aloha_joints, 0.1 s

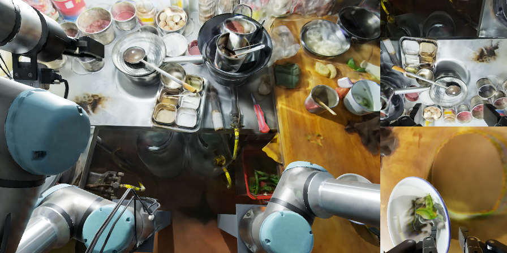R joints -31 -63 124 -122 -65 -233, 25 -649 132, 58 15 -80, -77 -21 -60, 35. L joints 72 -126 112 -103 -82 -15, 373 281 600, 46 0 -89, 1 100 1, 87. Camera 48 16 988, 38 2 -93, 3 -100 -1
[1.265, -2.200, 1.960, -1.790, -1.426, -0.259, 0.99, -0.547, -1.107, 2.172, -2.135, -1.140, -4.064, 0.39]

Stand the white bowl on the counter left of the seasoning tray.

[1.265, -2.200, 1.960, -1.790, -1.426, -0.259, 1.00, -0.528, -1.072, 2.197, -2.201, -1.132, -4.046, 0.39]
